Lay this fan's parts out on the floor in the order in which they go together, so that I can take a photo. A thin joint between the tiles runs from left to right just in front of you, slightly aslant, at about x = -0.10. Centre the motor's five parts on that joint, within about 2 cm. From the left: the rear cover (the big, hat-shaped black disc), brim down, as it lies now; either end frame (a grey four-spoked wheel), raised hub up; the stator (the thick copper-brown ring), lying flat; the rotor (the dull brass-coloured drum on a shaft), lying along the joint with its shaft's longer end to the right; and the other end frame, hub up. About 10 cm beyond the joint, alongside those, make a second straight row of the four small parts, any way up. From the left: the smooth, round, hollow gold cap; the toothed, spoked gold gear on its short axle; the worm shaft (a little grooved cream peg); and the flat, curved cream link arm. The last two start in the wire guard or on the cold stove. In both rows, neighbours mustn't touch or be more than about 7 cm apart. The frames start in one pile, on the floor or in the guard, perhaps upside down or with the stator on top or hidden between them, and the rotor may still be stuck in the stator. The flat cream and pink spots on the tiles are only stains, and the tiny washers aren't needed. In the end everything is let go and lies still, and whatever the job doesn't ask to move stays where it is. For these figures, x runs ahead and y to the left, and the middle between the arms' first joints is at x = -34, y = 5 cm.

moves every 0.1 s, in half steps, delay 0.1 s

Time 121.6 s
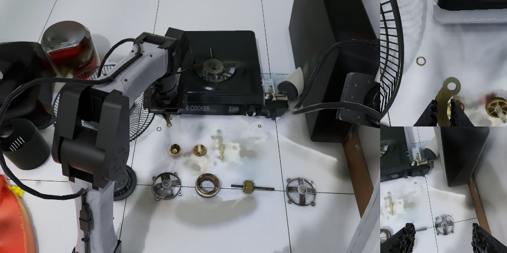C557 R563607329517575563596501474052 L483679373503600509600498496014

L574464478518494501490
L575468480518494501490
L575472480516492501490
L573476482514492499490
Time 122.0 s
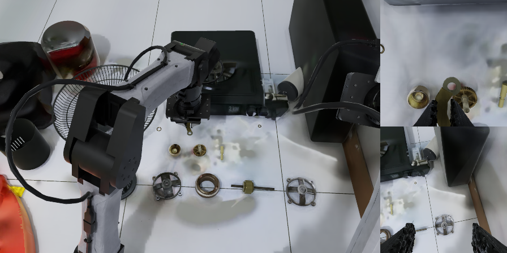C557 R563607329517575563596501474052 L496680367503599510600498494014

L575484482514492499490
L577490486512494501490
L581490489514494501490
L584492493514494499490
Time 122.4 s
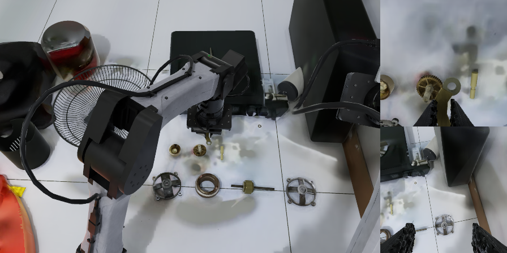C557 R563607329517575563596501474052 L508682361502599510600499493014

L582492491514494497490
L580494493514494497490
L564506499514494499490
L548512504514494497490
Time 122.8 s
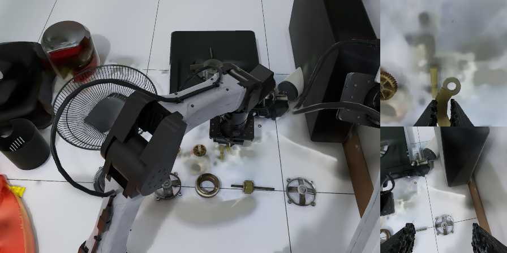C557 R563607329517575563596501474052 L521687357502599510600499492014

L535514509514492497490
L525510514516492497490
L517504511514494499490
L511506507512496501490
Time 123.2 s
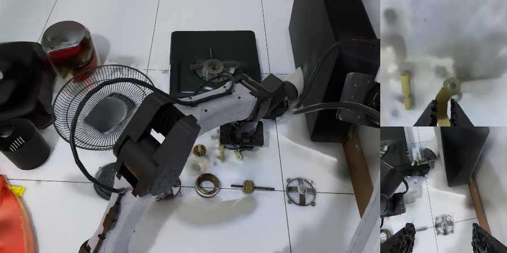C557 R563607329517575563596501474052 L526692357503599512600497494014

L507504507510498501490
L505504508510498501490
L502504506510498501490
L502500506510498501490
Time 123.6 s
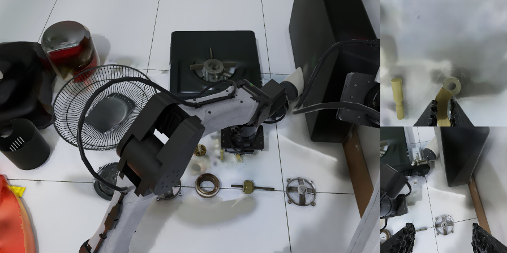C557 R563607329517575563596501474052 L527696357503599512600498494014

L505500508510498501490
L505500508510498501490
L503496508510498501490
L502494506508498501490
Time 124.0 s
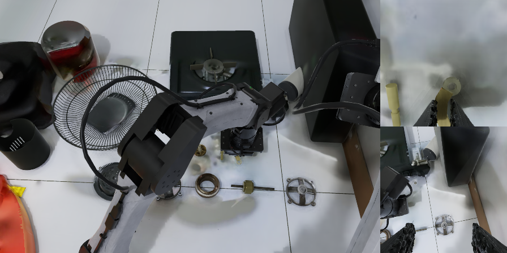C557 R563607329517575563596501474052 L527697357503599513600497494014

L502494506508498501490
L502494506508498501490
L500494504508498501490
L500494504508498501490
L500494504508498501490
L500494504508498501490
L500494504508498501490
L500494504506498502490
L500494504506498502490
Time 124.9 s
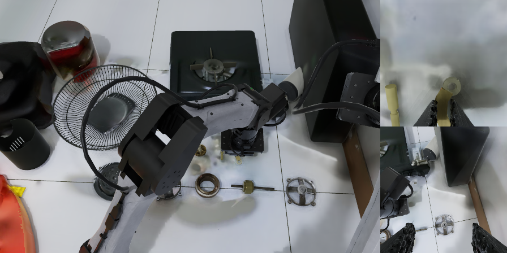C557 R563607329517575563596501474052 L527698357503599514600498494014

L500494504506498502490
L500494504506498502490
L500494504
L500494504506498502520
L500492504504498502520
L500492502504498502517
L500488502
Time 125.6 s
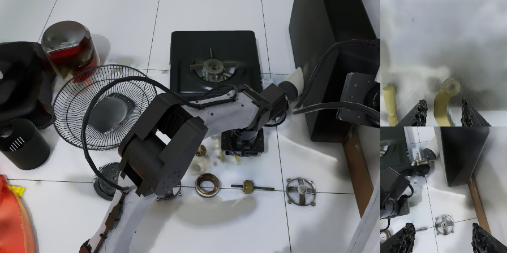C557 R563607329517575563596501474052 L527698357503599515600498494032

L500470504
L498452502
L496412502506498500500
L492374501508500499500
L471346494512502499500
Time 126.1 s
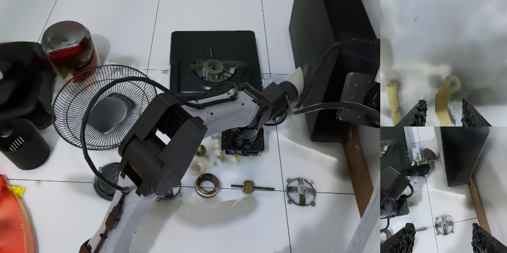C557 R563607329517575563596501474052 L527695357502599514600499494033

L449328486516504497500
L451356486514504497500
L434368483516508499500
L416386477516510503500
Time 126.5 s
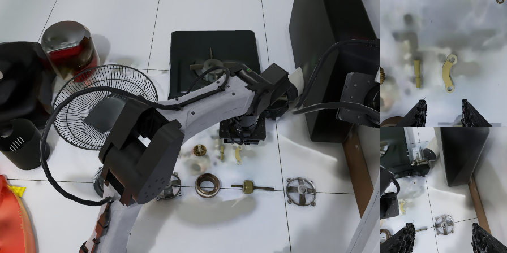C557 R563607329517575563596501474052 L525678356506598518600495492033

L393384473518510505500
L387368473522512500500
L392362475524514500500
L391368471524514500500
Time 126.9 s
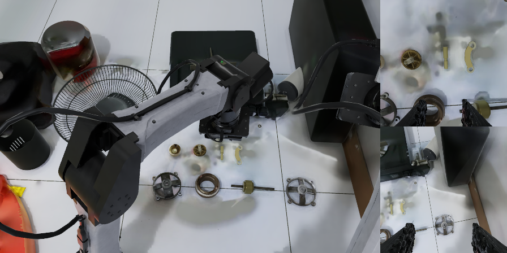C557 R563607329517575563596501474052 L513665352508597524599495488033

L391378469522514502500
L389384463520514504500
L384388461520516504500
L382392457520516504500
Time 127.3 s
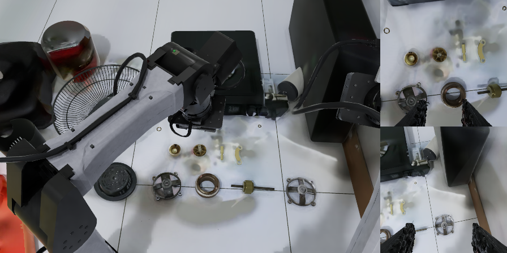C557 R563607329517575563596501474052 L499649348511594532598494482033

L390412459518516505500
L408434459516516503500
L431454462512516501500
L445468464510514501500
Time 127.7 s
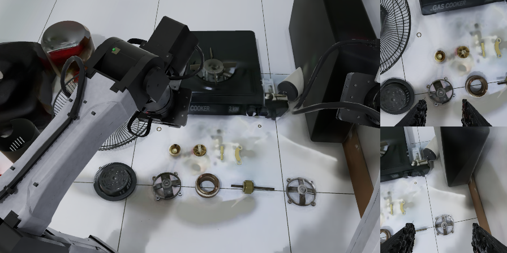C557 R563607329517575563596501474052 L482637345511591540597499477033

L465472471508512499500
L472476472508510497500
L474478474508508495500
L472480474508506495500
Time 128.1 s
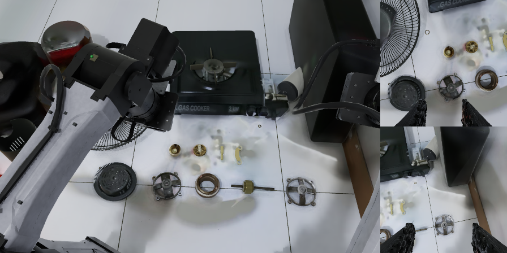C557 R563607329517575563596501474052 L478637343511591540596500474033

L474476476509506493500
L480474480511506493500
L480476480511506493500
L482476481511506493500
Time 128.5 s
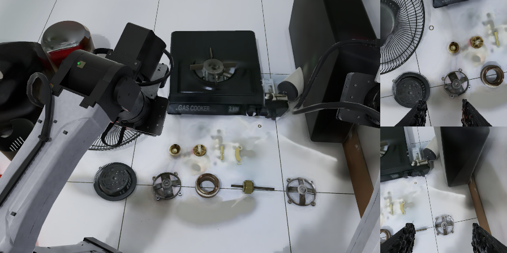C557 R563607329517575563596501474052 L474638341511591540596500473033

L485476485513506493500
L491472489513506493500
L497470490513504493500
L500468494513504493500
